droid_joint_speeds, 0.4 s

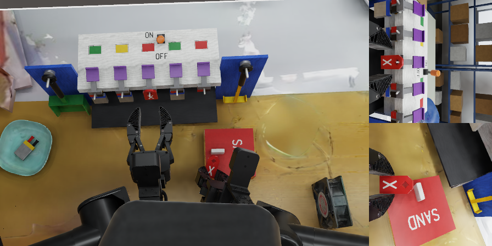R joints -9 -45 76 -123 -77 -13 -68, 250 -69 91, 52 12 -85, -22 -94 -26, 29. L joints -7 38 -70 -119 29 -1 72, 369 66 226, 96 1 -28, 1 -100 0, 41. Camera 96 1 1104, 27 -1 -96, -4 -100 0

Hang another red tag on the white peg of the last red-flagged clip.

[0.26, 0.27, -0.37, 0.14, 0.96, 0.26, 0.13, 1.00, 0.00, 0.00, 0.00, 0.00, 0.00, 0.00, 0.00, 0.61]
